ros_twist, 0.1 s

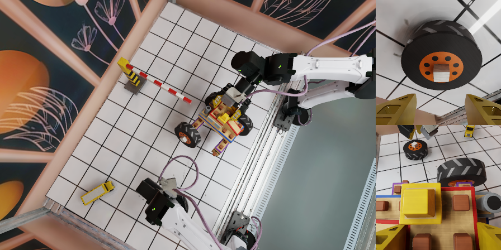R 271 -98 214, 22 83 -51, 97 -26 0, 63. L 276 297 101, -15 20 -97, -80 -60 0, 41. Camera 302 123 924, 8 -16 -98, -89 -46 0

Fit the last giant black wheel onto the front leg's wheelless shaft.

right_twist: {linear: {x: 0.000, y: 0.000, z: 0.000}, angular: {x: 0.00, y: 0.00, z: 0.00}}
right_gripper: {position: 0.051}
left_twist: {linear: {x: 0.000, y: 0.000, z: 0.000}, angular: {x: 0.00, y: 0.00, z: 0.00}}
left_gripper: {position: 0.042}
